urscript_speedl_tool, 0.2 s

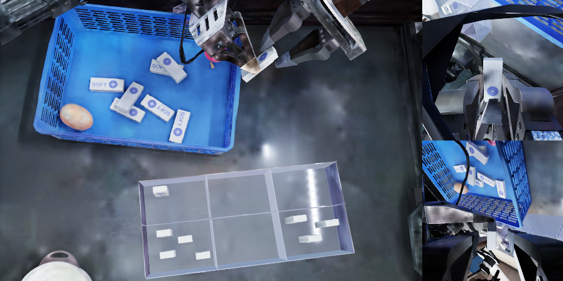R 115 546 272, -69 66 -30, 72 57 -39, 31. L 86 556 260, 71 58 -40, -2 58 81, 19. Camera 729, 4 97 24, 100 -4 0

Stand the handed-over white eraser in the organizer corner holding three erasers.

speedl(in_tool([0.000, -0.004, 0.000, 0.00, 0.00, 0.00]), a=5) # right
rq_move(255) # right
speedl(in_tool([0.000, 0.002, 0.000, 0.00, 0.00, 0.00]), a=5) # left
rq_move(255) # left
